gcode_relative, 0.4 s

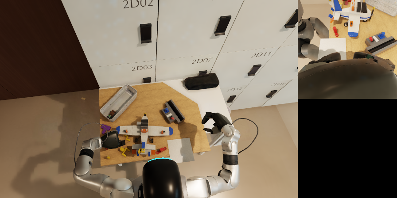R 285 -255 196, -1 77 -64, 100 1 -1, 24, tips -29 68 130, -28 98 125, -56 43 54. L 275 205 66, 34 -6 -94, -12 -99 2, 35, tips 8 62 131, 5 104 133, 43 42 58. Camera -32 39 1115, 47 -3 -88, -7 -100 0

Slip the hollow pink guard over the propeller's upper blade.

T1 G91 G1 X0.0 Y0.0 Z0.0 A0.0 B0.0 C0.0 S29.0
T2 G91 G1 X1.9 Y-0.1 Z-10.2 A0.0 B0.0 C0.0 S32.7
